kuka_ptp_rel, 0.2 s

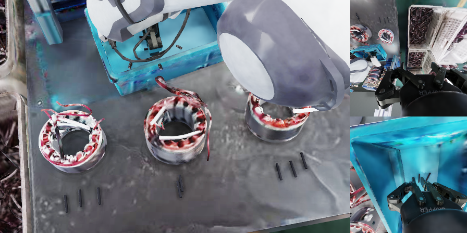R joints 31 37 -10 -106 8 142 106, 592 -70 25, -1 -1 -100, 100 -1 -1, 24. L joints 1 -63 8 -160 5 126 4, 348 353 394, 47 0 -88, 2 100 1, 88. Camera -1 4 856, 44 -8 -89, -25 -97 -3

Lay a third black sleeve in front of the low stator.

R: PTP_REL {A1 -0.06, A2 0.52, A3 0.08, A4 0.20, A5 0.11, A6 0.31, A7 -0.06}
R: GRIP(24.0)
